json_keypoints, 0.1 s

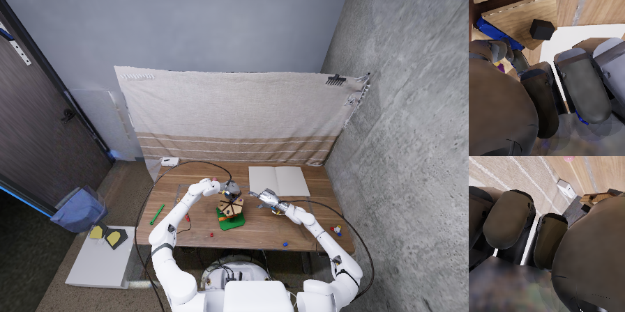R 579 -86 209, 33 58 -75, -65 -43 -62, 92, tips -25 -114 238, -28 -219 239, 4 -138 136, 28 -137 128, 36 -151 114. L 591 39 197, 0 1 -100, 73 -69 -1, 5, tips -48 160 216, -47 171 217, -24 140 124, -1 144 121, 16 150 113. Camera -42 73 1317, 67 -2 -74, -2 -100 1
{"right": {"points": [538.5, -155.6, 298.0, 615.0, -62.2, 243.5, 542.1, -110.5, 173.5], "thumb": [-24.6, -114.3, 238.3], "index": [-28.2, -219.3, 238.6], "middle": [3.7, -138.3, 136.1], "ring": [28.2, -136.9, 127.8], "little": [36.3, -150.8, 114.1]}, "left": {"points": [590.9, 38.7, 317.3, 599.6, 30.8, 197.3, 581.5, 48.0, 197.4], "thumb": [-48.2, 159.9, 215.6], "index": [-47.2, 171.5, 216.5], "middle": [-24.2, 140.1, 124.4], "ring": [-0.8, 144.2, 121.4], "little": [16.0, 150.4, 113.2]}}

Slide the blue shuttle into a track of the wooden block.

{"right": {"points": [538.5, -155.9, 298.0, 615.6, -62.1, 244.2, 541.5, -111.3, 172.9], "thumb": [-24.5, -114.7, 238.4], "index": [-27.8, -218.7, 238.7], "middle": [3.6, -138.3, 135.9], "ring": [28.3, -136.8, 127.9], "little": [36.3, -150.9, 114.0]}, "left": {"points": [587.4, 41.6, 316.3, 594.1, 35.5, 196.3, 579.6, 49.2, 196.4], "index": [-47.1, 171.3, 216.4]}}
